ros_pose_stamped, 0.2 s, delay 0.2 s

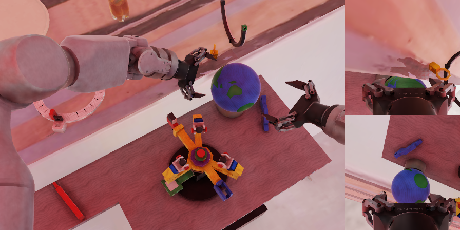R 606 -142 69, 54 60 -59, -83 48 -27, 101. L 685 25 -1, 38 -62 -69, 81 -13 57, 101. Camera 99 29 882, 45 8 -89, 18 -98 0
right_pose: {position: {x: 0.6058, y: -0.1423, z: 0.0694}, orientation: {x: -0.496, y: 0.741, z: 0.112, w: 0.439}}
right_gripper: {position: 0.1015}
left_pose: {position: {x: 0.6847, y: 0.0250, z: -0.0010}, orientation: {x: 0.752, y: 0.527, z: -0.023, w: 0.395}}
left_gripper: {position: 0.1013}

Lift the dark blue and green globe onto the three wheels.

right_pose: {position: {x: 0.6319, y: -0.1165, z: -0.0112}, orientation: {x: -0.497, y: 0.742, z: 0.111, w: 0.437}}
right_gripper: {position: 0.1017}
left_pose: {position: {x: 0.6841, y: 0.0239, z: -0.0019}, orientation: {x: 0.752, y: 0.527, z: -0.025, w: 0.395}}
left_gripper: {position: 0.1018}
